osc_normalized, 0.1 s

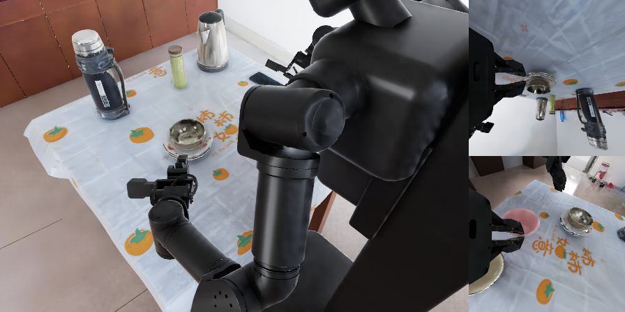R 353 -147 100, 8 57 -82, 39 -78 -50, 6. L 399 196 119, 66 -56 -50, 38 -32 87, 13. Camera -212 527 909, 50 -44 -75, -67 -75 0

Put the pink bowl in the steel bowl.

[0.076, 0.053, 0.084, -0.019, -0.010, -0.075, 1.00, 0.000, 0.000, 0.000, 0.000, 0.000, 0.000, 0.73]
